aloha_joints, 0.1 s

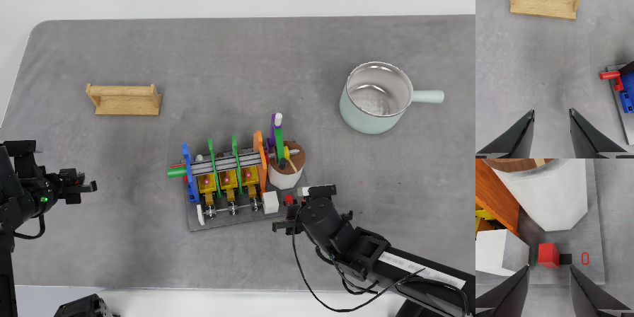R joints 47 72 27 1 13 35, 249 -98 57, 62 32 -72, 19 -95 -25, 32. L joints 19 54 58 -57 19 10, 250 333 216, 60 -9 -80, 2 -99 13, 26. Camera -1 2 866, 41 4 -91, 2 -100 -3
[0.336, 0.950, 1.014, -1.001, 0.335, 0.180, 0.29, 0.818, 1.260, 0.463, 0.015, 0.224, 0.614, 0.36]

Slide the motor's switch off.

[0.336, 0.950, 1.014, -1.001, 0.335, 0.180, 0.29, 0.833, 1.280, 0.472, 0.036, 0.229, 0.637, 0.36]
